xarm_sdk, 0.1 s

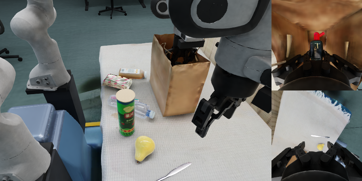R 538 -371 318, -1 0 -100, -89 -45 1, 85. L 601 35 195, -1 0 -100, -100 -5 1, 43. Camera 330 -603 636, 10 75 -65, 99 -13 0
right.set_servo_cartesian([537.6, -371.4, 318.0, 179.5, 0.0, -62.9])
right.set_gripper_position(850)
left.set_servo_cartesian([601.3, 34.6, 195.3, 179.4, -0.2, -87.0])
left.set_gripper_position(434)

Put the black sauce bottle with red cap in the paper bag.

left.set_servo_cartesian([603.1, 34.1, 143.5, 179.9, 0.0, -86.7])
left.set_gripper_position(38)
